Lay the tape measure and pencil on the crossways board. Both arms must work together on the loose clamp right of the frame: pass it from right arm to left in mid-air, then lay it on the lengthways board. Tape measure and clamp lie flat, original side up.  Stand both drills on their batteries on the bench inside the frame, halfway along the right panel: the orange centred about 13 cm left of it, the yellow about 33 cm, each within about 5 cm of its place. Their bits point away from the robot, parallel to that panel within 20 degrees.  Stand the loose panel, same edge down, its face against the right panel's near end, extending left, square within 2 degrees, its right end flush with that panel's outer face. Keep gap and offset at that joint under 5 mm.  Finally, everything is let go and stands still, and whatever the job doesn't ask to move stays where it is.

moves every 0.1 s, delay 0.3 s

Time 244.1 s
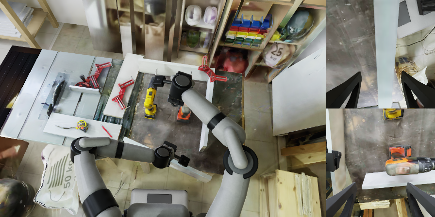C565 R516710356492600503530500596071e554652276 L507775306500600500459500409056e432693293

L500510498
L500509498
L500508498
L500506498499500500460
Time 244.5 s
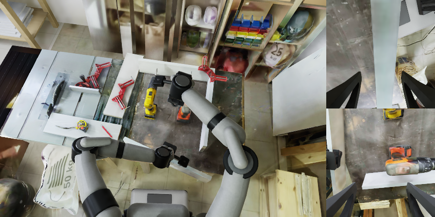C565 R516710356492600503530500596071e554652276 L507777306500600500459500409056e432694293

L500503498500500500460
L500502498500500500460
L500502498500500500478
L500501498500500500483
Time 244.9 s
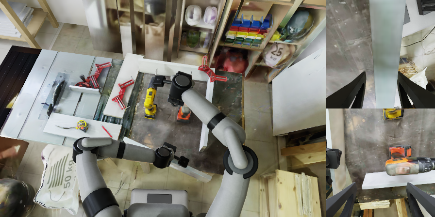C565 R516710356492600503530500596071e554652276 L507778306500600500459500409023e433695293

L500501498500500500483
L500502498499500500483
L500502499
L500501498
L500501498
L500501498
L500501498
L500501498
L500501498
L500501498
R512507494500496500508 L499490499500499500490
R524514488500492500508 L499479500500498500490
R533519484499491500505 L499470503500498500490
R524510492500496500500 L500476508
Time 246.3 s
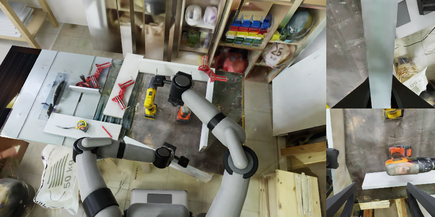C565 R517712354493600502525499597076e558652275 L507778305500600499458499409019e432693293

R521512491500496501507 L496487519502494500490
R523516487500492502507 L491495524500490500490
R531521483499491502500 L489494533501488500490
R526513491 L492494523501492500490
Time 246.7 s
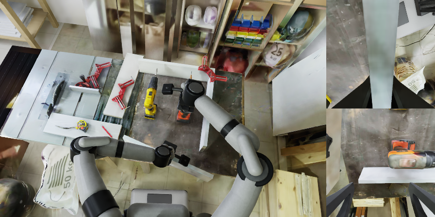C565 R525716351492600502517499598080e565652270 L507772306501600499460499408018e432691293

R522511490500497501505 L493495519501493500490
R522514487500494502505 L492496522500491499490
R528519483500493502500 L490495531501489499490
R525514490 L493495522501493500490e501494500
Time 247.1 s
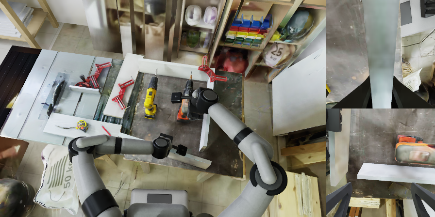C565 R535722345489599500506501600086e574654264 L503772316500600499473499404018e430691292

R521512488500498502500 L497495508e501493500
R522514486500496504500 L501494501
R528518482500495504500 L503494502
R524515488 L502494503
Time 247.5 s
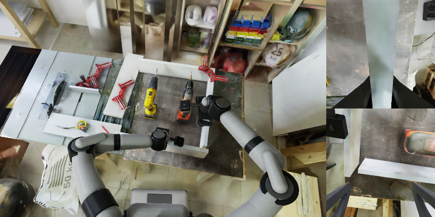C565 R543727341487599499502501600087e579655258 L499772322499600498482498402018e430692293

R519513487500498503500 L502494503
R520514486501497505500 L502495502
R526517483500498505500 L502497501
R523515487 L501498501
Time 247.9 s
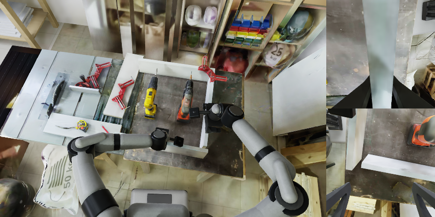C565 R551732335482598498497501600087e584657252 L499772323499600499482499402018e430691292

R515511489500498502500
R513509491500497503500
R514509491500499503500
R514510491
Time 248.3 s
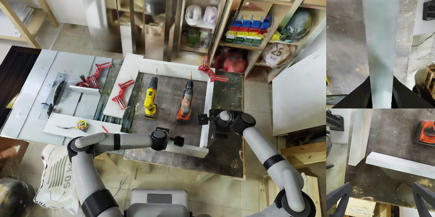C565 R558737330477597498494501600087e588659247 L500771323500600499482499402018e430691292

R512507493500500501500
R509505495
R509505496500499501500 Le502494500
R510506495 Le502494500
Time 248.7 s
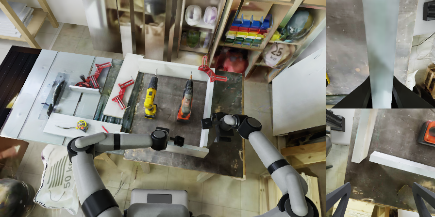C565 R562740327474596497492500600087e589660244 L500771323500600499482499402018e430690292

R511506495
R510506495500500501500 L499502500
R507504498 L499502499
R506503499 L499502499
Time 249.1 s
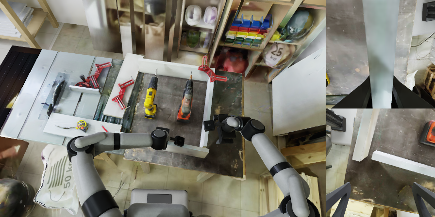C565 R564741325472596497490500600087e590661243 L500770323500600500481500402018e431689292

R503502499
R503501499
R503501499
R502501499
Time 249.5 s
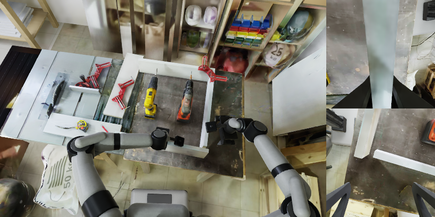C565 R565742325471596497490500600087e591661243 L500770323500600500481500402018e431689292

R502502499
R501501500
hold
hold
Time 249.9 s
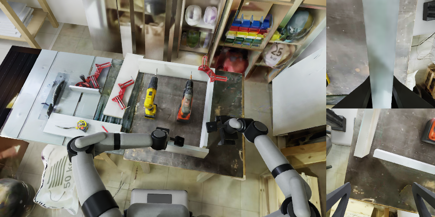C565 R566742325471596497490500600087e591661242 L500771323500600499481499402018e431689292

hold
L500504505500499500490
L499507509
L499507508
L499508505
L500508503500499500490
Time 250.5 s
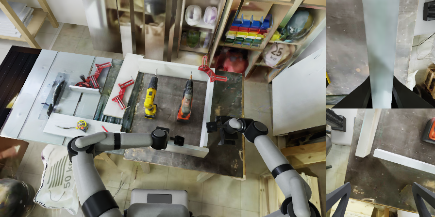C565 R566742325471596497490500600087e591661242 L500772324500600499482499402018e431689293

L500509501
L500508501
L500508502
L500509502
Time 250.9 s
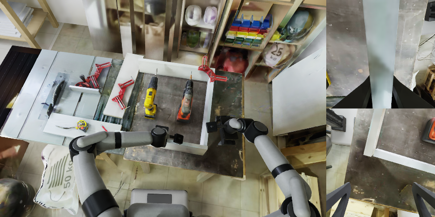C565 R566742325471596497490500600087e591661242 L500774326500600499483499401018e432691293

L501506501
L500503500
hold
hold
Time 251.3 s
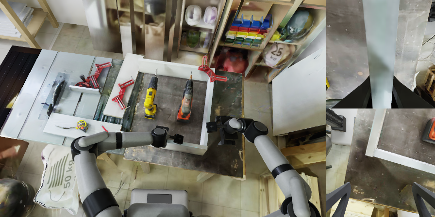C565 R566742325471596497490500600087e591661242 L499777327500600499484499401018e432693294

hold
L500501501
L501502501
L501503501
L501503500
L500503500
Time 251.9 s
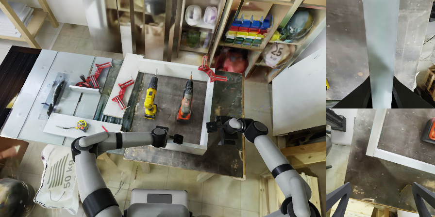C565 R566742325471596497490500600087e591661242 L500777327500600500483500401018e432693294

L500503500
L500504500
L501504500
L500505500
